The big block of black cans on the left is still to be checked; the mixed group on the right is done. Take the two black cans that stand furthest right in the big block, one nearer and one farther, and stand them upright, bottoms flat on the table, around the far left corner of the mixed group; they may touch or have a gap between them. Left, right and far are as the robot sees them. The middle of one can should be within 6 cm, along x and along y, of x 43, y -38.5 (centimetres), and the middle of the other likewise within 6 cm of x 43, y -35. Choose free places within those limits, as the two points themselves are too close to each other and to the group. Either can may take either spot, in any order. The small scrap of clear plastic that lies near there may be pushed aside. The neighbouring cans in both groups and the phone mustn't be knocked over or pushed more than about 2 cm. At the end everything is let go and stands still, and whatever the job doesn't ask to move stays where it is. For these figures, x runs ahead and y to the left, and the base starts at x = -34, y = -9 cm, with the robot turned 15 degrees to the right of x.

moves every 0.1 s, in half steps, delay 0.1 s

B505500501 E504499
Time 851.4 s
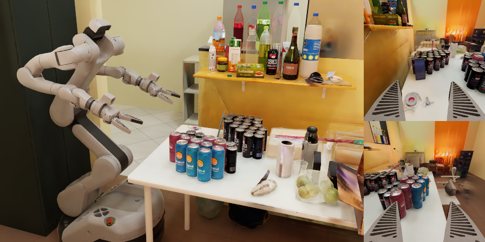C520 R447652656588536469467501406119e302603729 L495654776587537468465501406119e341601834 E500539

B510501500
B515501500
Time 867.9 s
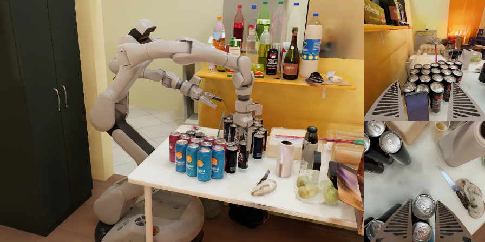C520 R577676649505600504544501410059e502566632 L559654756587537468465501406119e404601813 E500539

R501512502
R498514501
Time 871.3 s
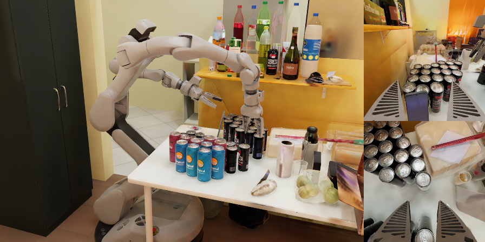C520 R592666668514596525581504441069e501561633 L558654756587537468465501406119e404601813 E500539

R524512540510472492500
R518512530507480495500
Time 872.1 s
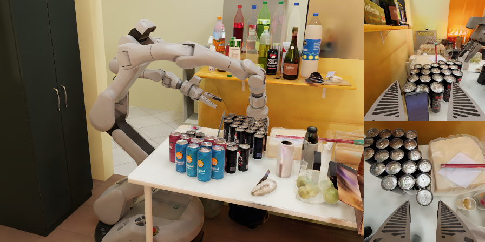C520 R599667677514592536592502461069e505571638 L558654756587537468465501406119e404601813 E500539

R504506516502492499500
R503506514502494499500
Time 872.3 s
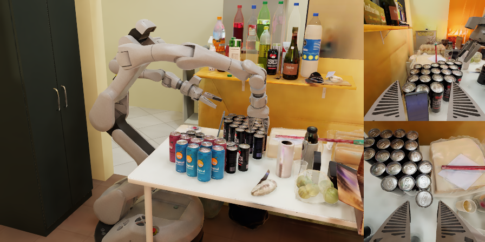C520 R600667679513592537593501463069e505572639 L558654756587537468465501406119e404601813 E500539

R503506514501494497500
R502506510
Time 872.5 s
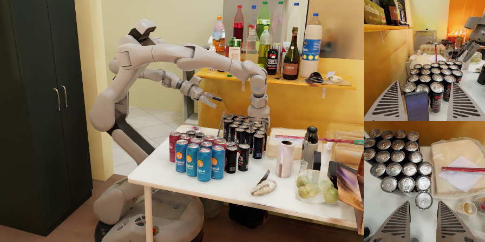C520 R601667679513592537593501464069e506573640 L558654756587537468465501406119e404601813 E500539

R500506506e501516504
R499506503e501516502
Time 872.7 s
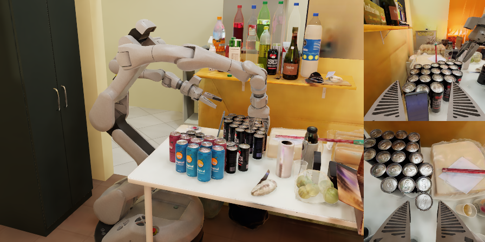C520 R602667681514592537594499466069e506574640 L558654756587537468465501406119e404601813 E500539

R493510498
R492508501
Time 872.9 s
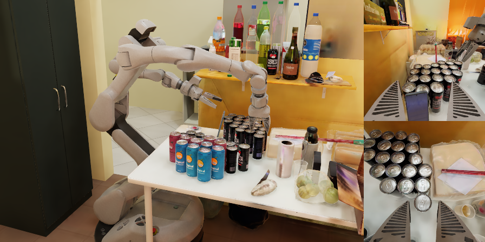C520 R601667680514592537594500465069e506575640 L558654756587537468465501406119e404601813 E500539

R494506502
R497504499
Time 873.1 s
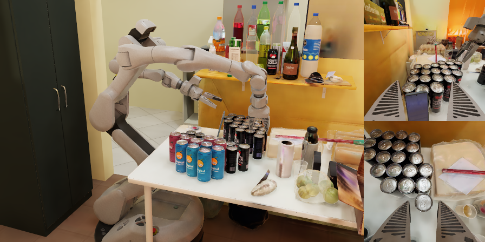C520 R601667680514592538594500466069e506575640 L558654756587537468465501406119e404601813 E500539

hold
hold
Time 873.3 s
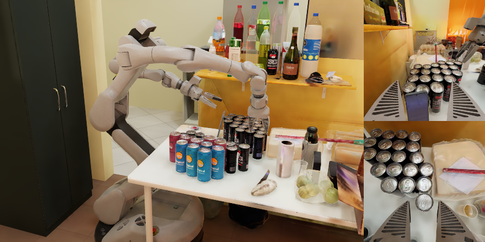C520 R601668680513592537594500466069e506575640 L558654756587537468465501406119e404601813 E500539

hold
R504516505
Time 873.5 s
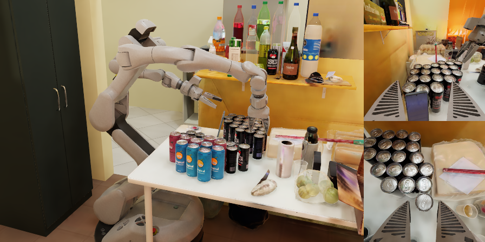C520 R601668680513592537594500466069e506576640 L558654756587537468465501406119e404601813 E500539

R505530509
R503536514
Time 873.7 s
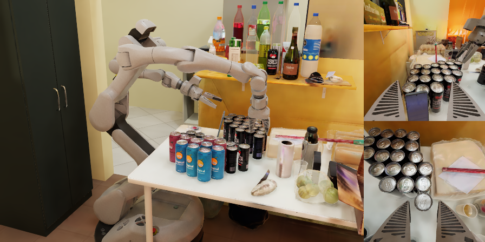C520 R601669680514592537594500465069e506577641 L558654756587537468465501406119e404601813 E500539

R502532512
R502526510
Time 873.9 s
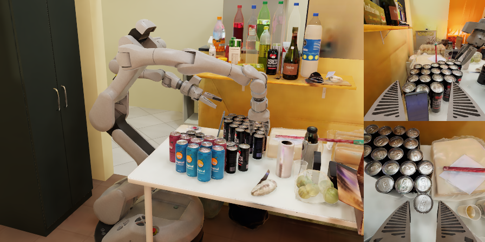C520 R602674681514592537594500465069e506580643 L558654756587537468465501406119e404601813 E500539

R501520508
R500516506
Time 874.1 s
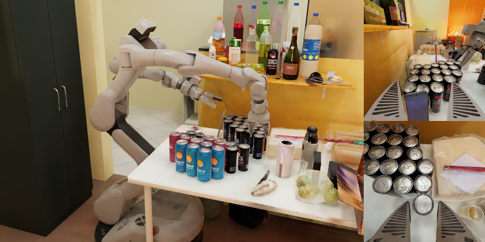C520 R602676682513592537594500465069e506582644 L558654756587537468465501406119e404601813 E500539

R500514506
R500512506
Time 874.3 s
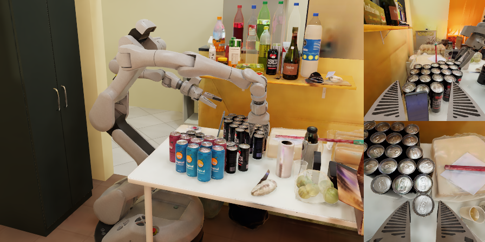C520 R602677682513592537594500465069e506583644 L558654756587537468465501406119e404601813 E500539

R500512506
R502512506
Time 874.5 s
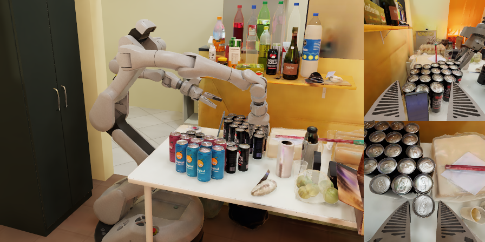C520 R602678682513592537594501465069e507584645 L558654756587537468465501406119e404601813 E500539

R501510504e501518515
R500506504
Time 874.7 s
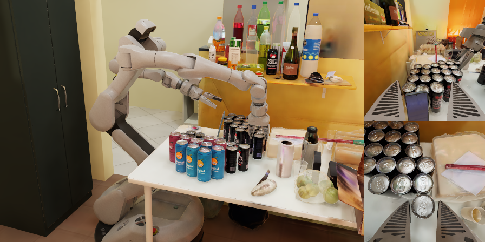C520 R603678683514592537594500466069e507586646 L558654756587537468465501406119e404601813 E500539

R496508500
R496504501
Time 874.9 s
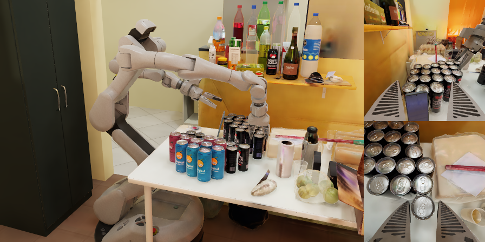C520 R602679683514592537594500466069e507586646 L558654756587537468465501406119e404601813 E500539

hold
hold
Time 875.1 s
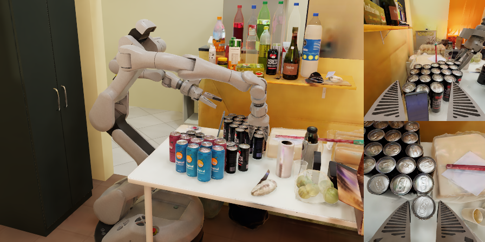C520 R602679683513592537594501466069e506587646 L558654756587537468465501406119e404601813 E500539

hold
R502500499500500500495e501506508
R502500499500500500495e501506508
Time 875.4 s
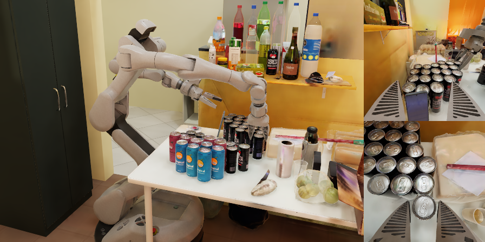C520 R602679683513592537594500466068e506587646 L558654756587537468465501406119e404601813 E500539

R497504499501500502490
R497502499501500502490
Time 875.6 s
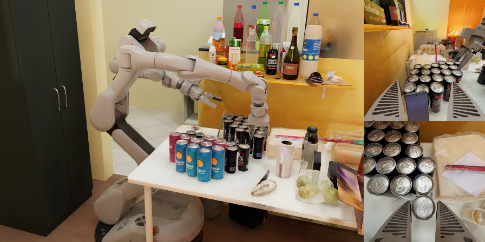C520 R602679683513592538594501465060e507587647 L558654756587537468465501406119e404601813 E500539

R500502500500500500490
R500502500500500500490
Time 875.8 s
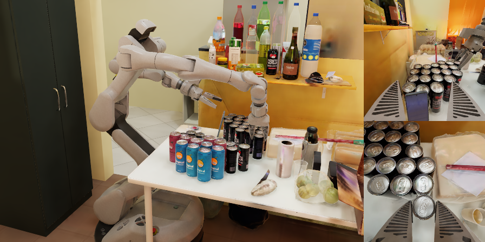C520 R602679683513592538594501466058e507587647 L558654756587537468465501406119e404601813 E500539

R500502500500500500495
R500502500500500500495
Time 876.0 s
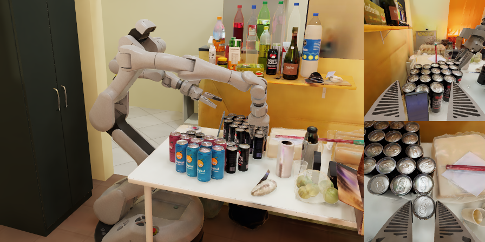C520 R602679683513592538594501466057e506587647 L558654756587537468465501406119e404601813 E500539

R500502500500500500495
R500502500500500500505
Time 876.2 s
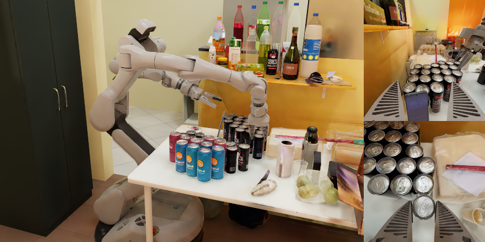C520 R602679683513592538594500466057e506587647 L558654756587537468465501406119e404601813 E500539

hold
hold
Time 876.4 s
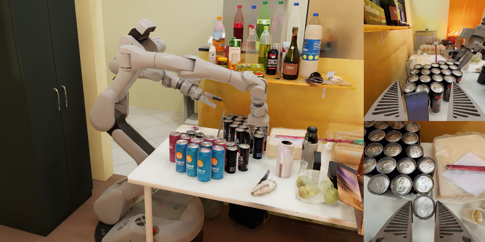C520 R602679683513592538594500466057e506587647 L558654756587537468465501406119e404601813 E500539

hold
R494476496
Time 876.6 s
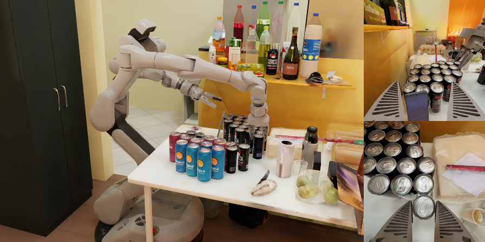C520 R602679683513592538594500466057e506586646 L558654756587537468465501406119e404601813 E500539

R488452492
R470452473
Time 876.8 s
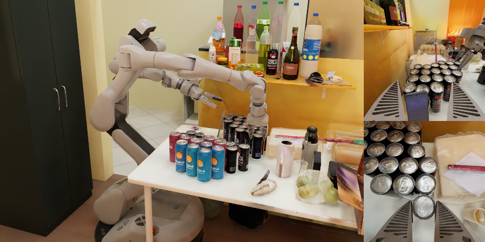C520 R600677683512592538594501466057e506584643 L558654756587537468465501406119e404601813 E500539

R456468459
R453480456
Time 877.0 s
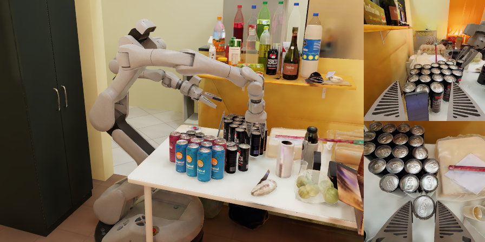C520 R594674680512592538594501467057e502577634 L558654756587537468465501406119e404601813 E500539

R456482459
R452488458
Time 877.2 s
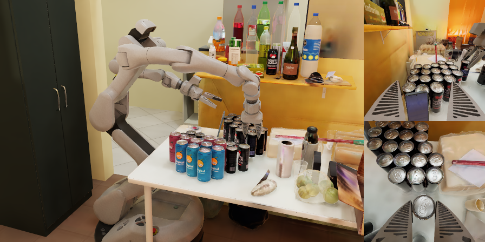C520 R589673676512592537594501466057e498573627 L558654756587537468465501406119e404601813 E500539

R452490458
R458492463e457494450
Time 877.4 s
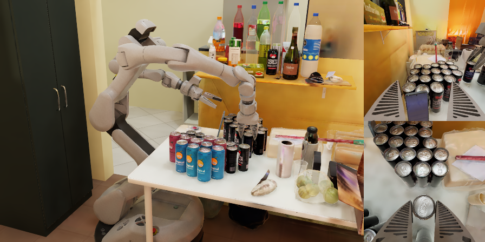C520 R585674673512592538594501466057e495571622 L558654756587537468465501406119e404601813 E500539

R466496468e462500461
R472500472
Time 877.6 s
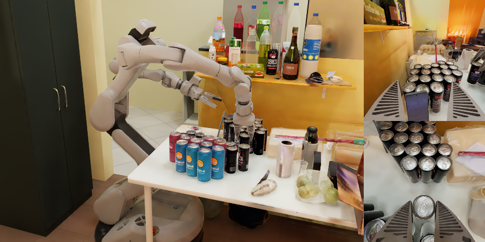C520 R579673670513592538594501466057e490570617 L558654756587537468465501406119e404601813 E500539

R477502474
R491496482
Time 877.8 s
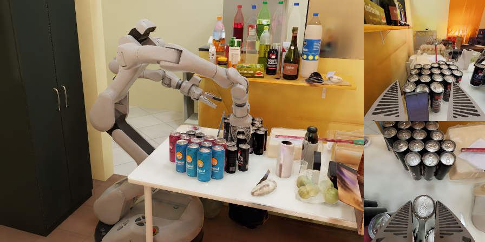C520 R575675668512592538594502466057e487570614 L558654756587537468465501406119e404601813 E500539

R502502489
R508508493
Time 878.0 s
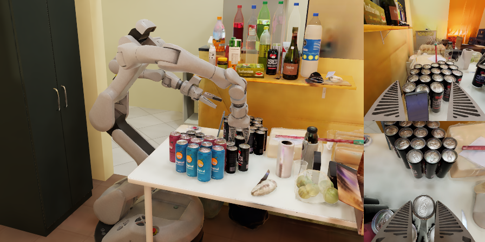C520 R575675667512592538594502466057e486570613 L558654756587537468465501406119e404601813 E500539

R507512495
R507512495
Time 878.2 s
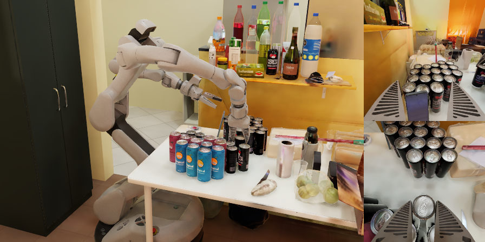C520 R574676667513592538594501466057e486570613 L558654756587537468465501406119e404601813 E500539

R507510495
R507510495
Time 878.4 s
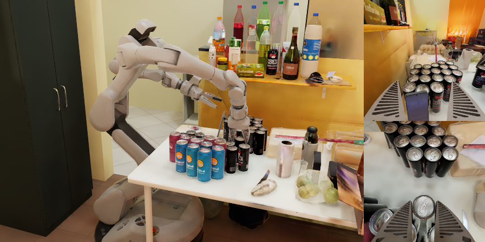C520 R574677667513592538594501466057e486571613 L558654756587537468465501406119e404601813 E500539

R507512495
R507510495
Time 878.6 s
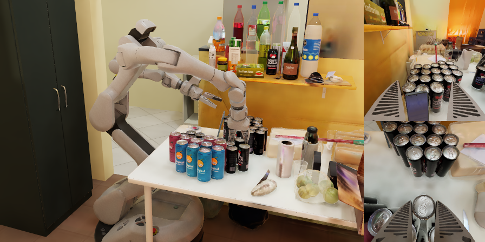C520 R574678666513592538594501466057e486572613 L558654756587537468465501406119e404601813 E500539

R507506497
R509502496
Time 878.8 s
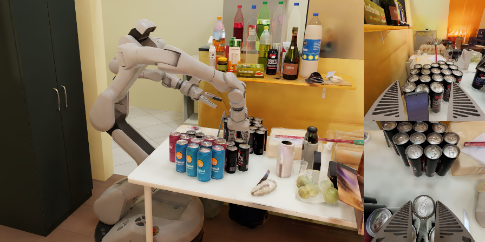C520 R574679666513592538594501466057e486572613 L558654756587537468465501406119e404601813 E500539

R509500496
R507500495
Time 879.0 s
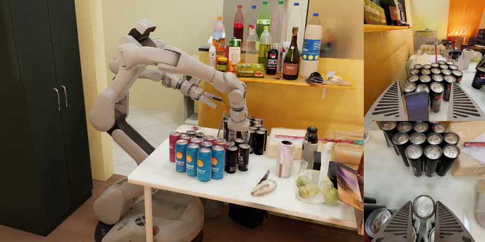C520 R574679667513592538594501466057e486572613 L558654756587537468465501406119e404601813 E500539

R507500495
R507500495
R506500498
